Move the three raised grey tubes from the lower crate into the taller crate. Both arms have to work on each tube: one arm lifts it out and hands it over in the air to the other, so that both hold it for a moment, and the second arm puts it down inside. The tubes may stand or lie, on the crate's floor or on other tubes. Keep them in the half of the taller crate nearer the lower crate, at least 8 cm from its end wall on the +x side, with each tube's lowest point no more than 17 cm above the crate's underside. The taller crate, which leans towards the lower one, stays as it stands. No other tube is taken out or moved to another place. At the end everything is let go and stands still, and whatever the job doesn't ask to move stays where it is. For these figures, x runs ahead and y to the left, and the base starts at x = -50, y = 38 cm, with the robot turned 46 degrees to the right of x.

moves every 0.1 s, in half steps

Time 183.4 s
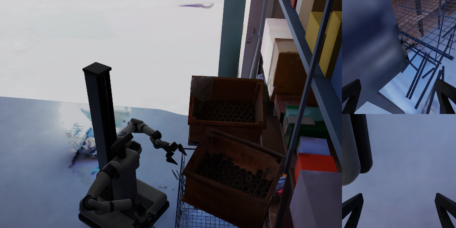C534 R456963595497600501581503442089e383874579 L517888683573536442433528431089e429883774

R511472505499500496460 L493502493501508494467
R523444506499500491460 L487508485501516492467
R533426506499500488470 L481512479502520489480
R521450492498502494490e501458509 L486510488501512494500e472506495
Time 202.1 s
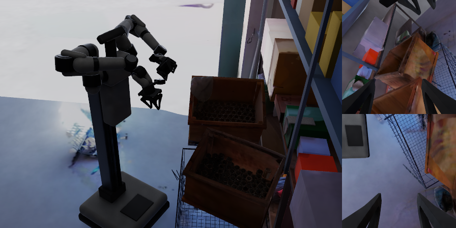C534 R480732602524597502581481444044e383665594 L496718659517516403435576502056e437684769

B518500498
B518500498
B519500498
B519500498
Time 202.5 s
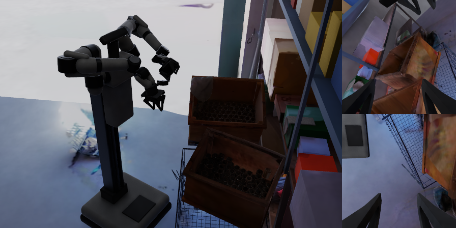C534 R483732600524597502581481444044e387665591 L500718656517516403435576502056e441684767

B519500498
B519499498
B519499498
B518499498
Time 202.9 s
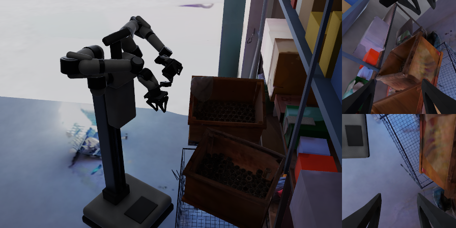C534 R487732597524597502580482443044e391665588 L504718653516517403435576502056e445684764

B519499498
B518499498
B519499498
B519499497
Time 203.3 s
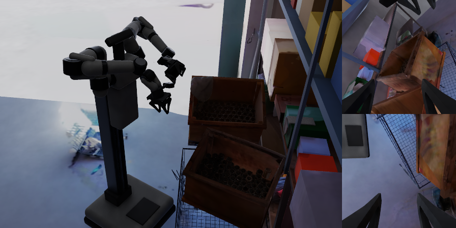C534 R490732594524597502580482443044e394665586 L507718650516517403435576502056e450684761

B519499497
B519499498
B519499498
B519499498
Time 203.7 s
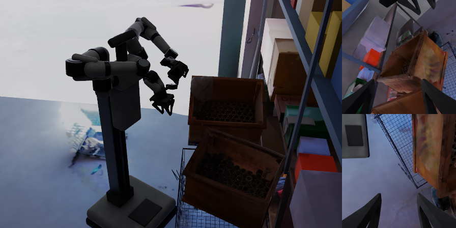C534 R494732590524597502580482443044e398665583 L511718647516517403435576503056e454684758

B519499498
B519499497
B518499497
B518499498
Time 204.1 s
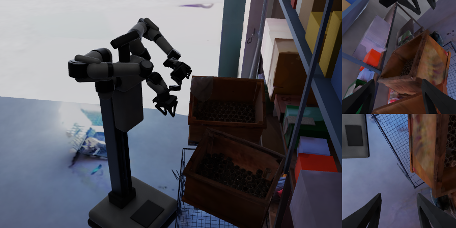C534 R497732587524597502580482442044e401665580 L515718643515517403435576503056e458684755

B518499498
B519499498
B519499498
B519499497
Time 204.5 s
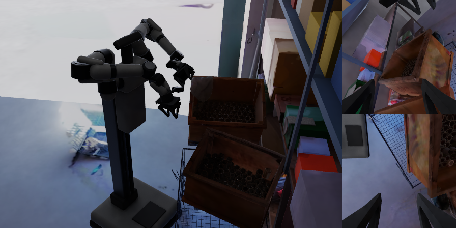C534 R501732584524597502579482442044e405665577 L519718640515517402435576503056e462684752

B519499498
B519499498
B519498497
B519498497
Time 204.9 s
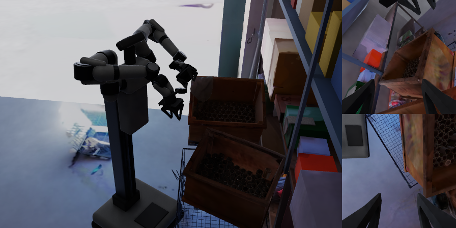C534 R504732581524597501579482442044e408665575 L522718637514517402435576503056e467684749

B518498498
B518499498
B518499498
B519499498
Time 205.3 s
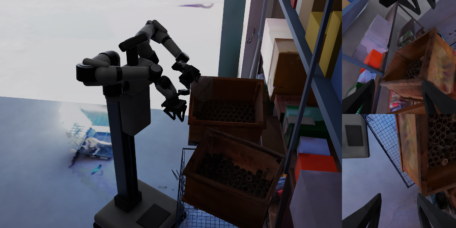C534 R508732578524597501579482441044e411665572 L526718633514517402435576504056e471684746

B519499497
B519499497
B519499498
B519499498
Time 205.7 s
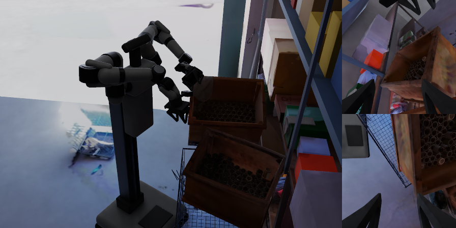C534 R511732574524597501579482441044e415665569 L530718630513517402435576504056e475684743

B519499498
B519499498
B519499497
B518499497
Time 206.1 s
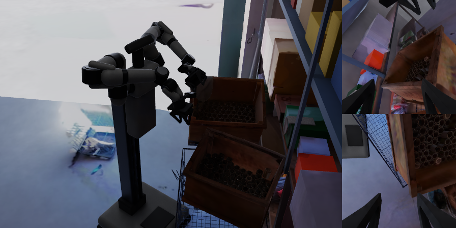C534 R515732571524597501578482441044e418665566 L533718627513517402435576504056e479684740

B518499498
B518499498
B519499498
B519499498
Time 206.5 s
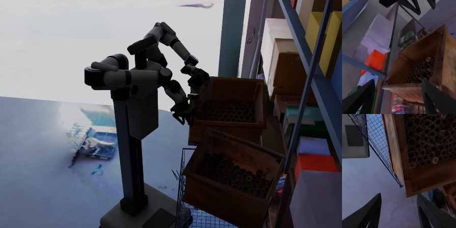C534 R518732568524597501578482440044e421665563 L537718623512517402435576505056e483684737

B519499497
B519499497
B519499498
B519499498
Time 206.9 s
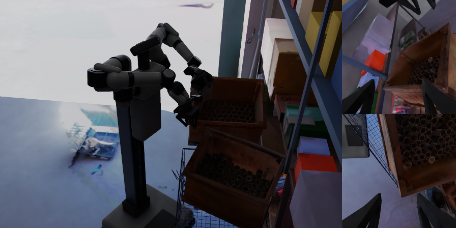C534 R521732564524597501578482440044e425665561 L541718620512517402435576505056e487684733

B519498498
B514499498
B509499499
hold
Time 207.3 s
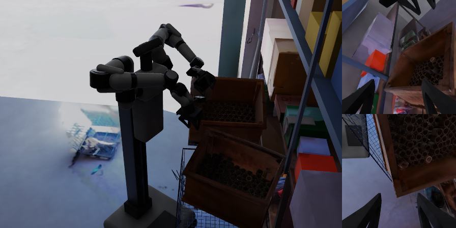C534 R524732562524597501578482440044e428666558 L543718617512517402435576505056e491684731

hold
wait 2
R515520490502496506505 L508500494500508497500
R532544483506492511505 L515502486499518496500
R542558479507488512500 L523506484498520494500
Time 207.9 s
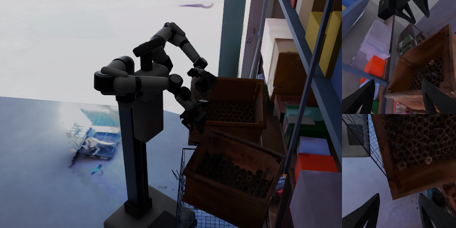C534 R528736559520598503580486441048e433667555 L544718616504516401439578510056e498681729

R525542493505490509500 L514504489499512498500
R524540491504492512500 L511506489499514498500
R533546487505490513500 L519504488498518494500
R541558478505488513500 L525508486498520494500
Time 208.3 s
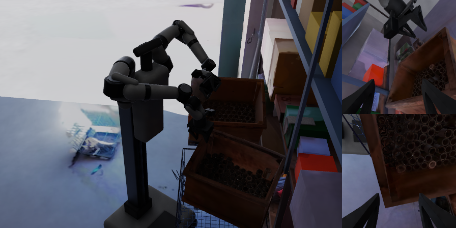C534 R534746555512599508583494445048e443672551 L547719613493514401443580516056e510676723

R525540493505490509500 L511508489500514497500
R527538492505490509500 L511508489500512497500
R534546486506488511500 L516506488498516497500
R541560478508488514500 L523508484496520495500
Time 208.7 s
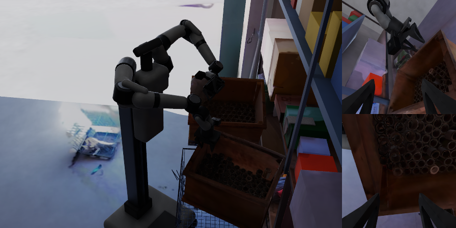C534 R540756551504599512587503450048e452677549 L549720611482513403447582521056e520674717

R525540496506492511500 L514508489499514498500
R523538500503492508500 L514508489500514497500e544508481
R525548496505488509500 L517506486498520494500e551512475
R522560493506490511500 L520514487498520497500
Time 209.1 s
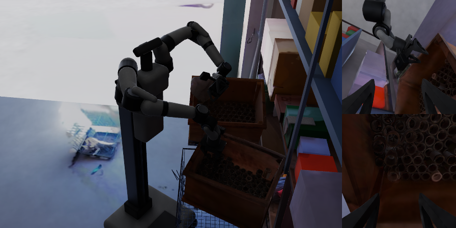C534 R544765549496599515589511455048e461684547 L552721608470513405454585526056e530675711

R506566508506490511500 L520524490500520500500
R498566520505490509500 L519508482496522495500
R492562519505490509500 L519506482498520494500
R482564516503494508500 L516510485498518497500
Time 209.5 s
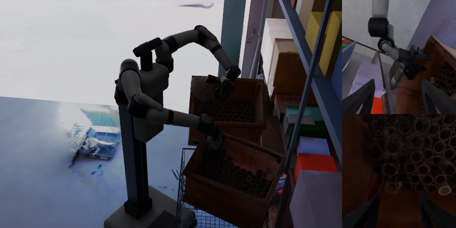C534 R544777551490598518590517460048e466691547 L555723606457513411462587531056e539677704

R481556515502496506500 L514508486498516497500
R486544514501496504500 L514506489498514497500e530526484
R491532515 L511506491499510498500e525524493
R495526509500496500500e499520496 L509510498500508500500
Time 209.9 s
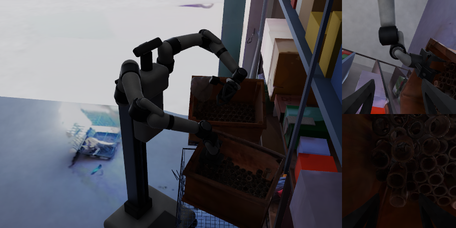C534 R541786554486597519590521462048e467695546 L557723603449513415467589533056e544681700

R494522505e499518496 L507514502501506502500
R495516509 L508502497
L507502492499506498500
R503496498 L509506493500510497500
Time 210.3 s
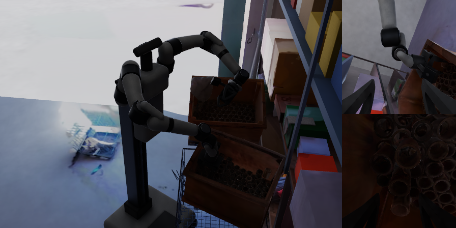C534 R540789555485597520590522463048e467698546 L558724603446513417470589534056e547683698

R503496498 L511506491500510497500
R502496499 L508506494499510498500e519522488
R502496499 L509504493499510498500e520524490
R502496499 L511508494500508500500
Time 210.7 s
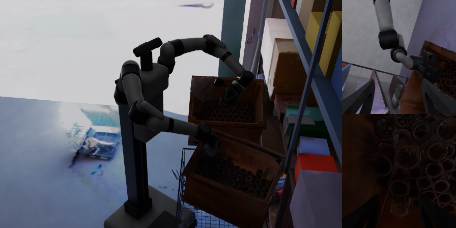C534 R540789556485597520591521464048e467698546 L560725602440515421475590536056e550687695

R500496497 L509508495501506502500
L506498495
L505496496
L504496499
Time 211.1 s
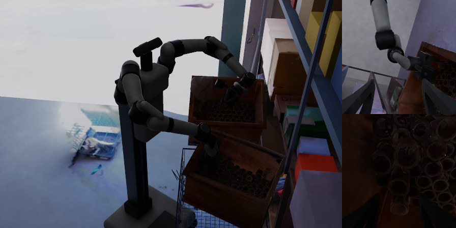C534 R540789555486597520591521464048e467698546 L560726601438515423476590537056e551688693

L504496499
L504496499
L504496499
L504496499
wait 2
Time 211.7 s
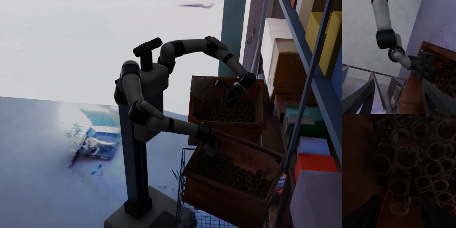C534 R540789555486597520591521464048e467698546 L561726601438515423475590537056e551688693

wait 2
R500504497501498502500
R499510496501496502500
R498516497502496503500
R497520505504494505500
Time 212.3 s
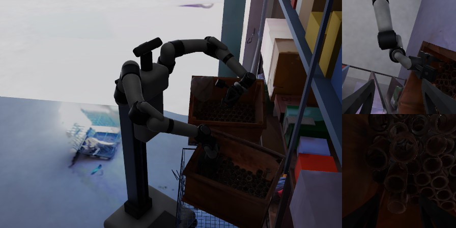C534 R540791553485597519591521464048e467699546 L561726601438514423475590536056e551688693

R495520509504494505500
R494518512504494505500
R495516509504494505500
R495518509504492505500
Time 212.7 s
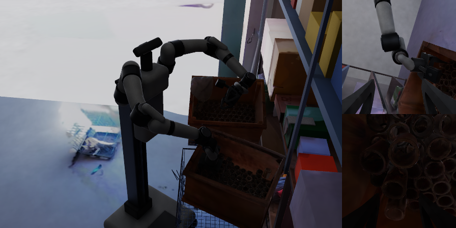C534 R540794554484597519592522467048e468701546 L561726601438514423475590536056e551688693

R493518511502494503500
R493518511
R495512509
R496512508
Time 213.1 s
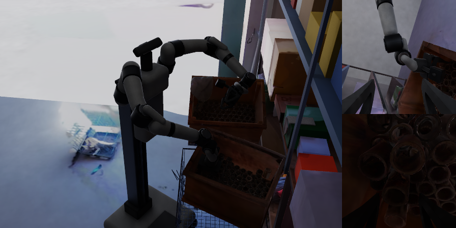C534 R539796555482597519592523468048e469702546 L561726601438514423475590536056e551688693

R497512505
R495512507
R495512507
R497512505
